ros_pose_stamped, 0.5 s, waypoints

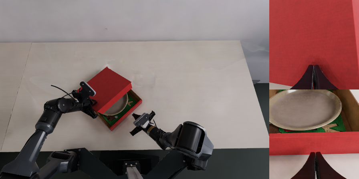R 214 -17 44, 64 59 -49, 67 -74 -1, 0. L 255 178 173, 33 -39 -86, -74 -67 2, 0. Camera 7 -11 956, 37 -1 -93, -2 -100 0
right_pose: {position: {x: 0.2145, y: -0.0170, z: 0.0445}, orientation: {x: -0.807, y: -0.308, z: -0.468, w: 0.185}}
right_gripper: {position: 0.0000}
left_pose: {position: {x: 0.2548, y: 0.1782, z: 0.1726}, orientation: {x: 0.882, y: -0.391, z: 0.237, w: 0.117}}
left_gripper: {position: 0.0000}

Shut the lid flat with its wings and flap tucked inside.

right_pose: {position: {x: 0.2166, y: -0.0150, z: 0.0416}, orientation: {x: -0.807, y: -0.311, z: -0.468, w: 0.184}}
left_pose: {position: {x: 0.2334, y: 0.1523, z: 0.1160}, orientation: {x: 0.887, y: -0.398, z: 0.198, w: 0.128}}
left_gripper: {position: 0.0001}
